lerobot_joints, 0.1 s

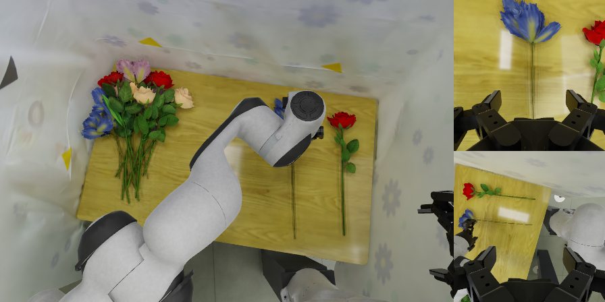R joints -2 -52 -5 -115 -5 64 36, 196 -370 596, 0 0 -100, -100 -2 0, 85. L joints -50 40 0 -83 -5 130 -87, 476 -277 165, 3 -14 -99, -9 -99 14, 85. Camera 250 -54 1112, 20 -1 -98, -6 -100 0
{"right_j1.pos": -2.4, "right_j2.pos": -51.6, "right_j3.pos": -5.5, "right_j4.pos": -115.3, "right_j5.pos": -5.2, "right_j6.pos": 64.1, "right_j7.pos": 35.8, "right_grip.pos": 100, "left_j1.pos": -49.7, "left_j2.pos": 39.6, "left_j3.pos": -0.2, "left_j4.pos": -82.8, "left_j5.pos": -4.7, "left_j6.pos": 129.5, "left_j7.pos": -87.1, "left_grip.pos": 100}

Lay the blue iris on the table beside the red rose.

{"done": true}
